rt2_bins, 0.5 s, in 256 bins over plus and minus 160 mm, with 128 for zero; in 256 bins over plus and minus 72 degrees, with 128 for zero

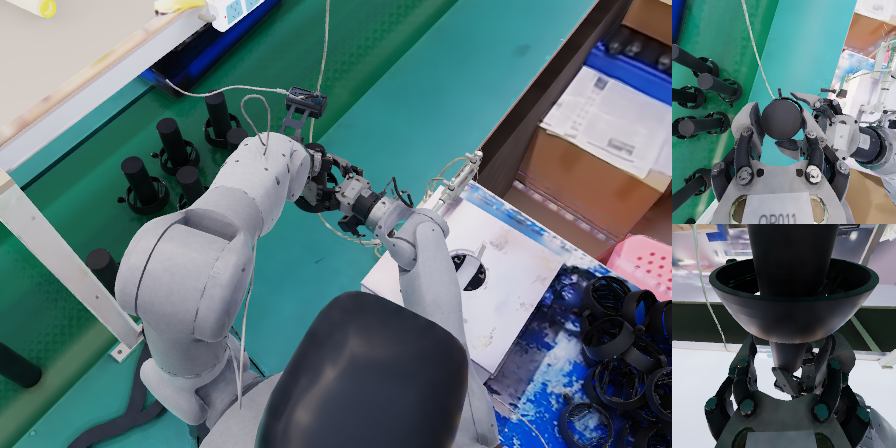R 431 377 271, 1 100 1, -100 1 0, 82. L 435 382 312, 67 23 -71, 32 -95 0, 52. Camera -63 -61 1164, 41 32 -86, 62 -79 0

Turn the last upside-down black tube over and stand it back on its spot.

0 128 128 129 128 128 128 86 119 176 137 129 128 139 231
